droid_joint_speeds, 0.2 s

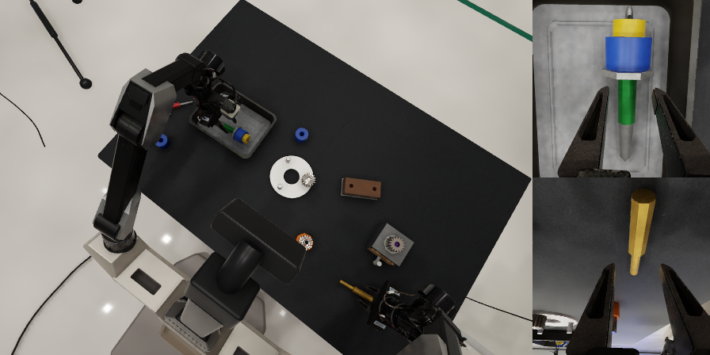R joints -22 88 -54 39 26 62, 249 -337 51, -2 31 -95, -99 -12 -2, 36. L joints 5 112 -107 57 -37 93, 419 275 70, 2 -53 -85, -100 -3 -1, 33. Camera 208 -21 855, 18 13 -98, 59 -80 0

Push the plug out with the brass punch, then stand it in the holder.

[-0.02, 0.04, 0.01, 0.00, 0.02, -0.01, 0.63, 0.00, 0.00, 0.00, 0.00, 0.00, 0.00, 0.65]
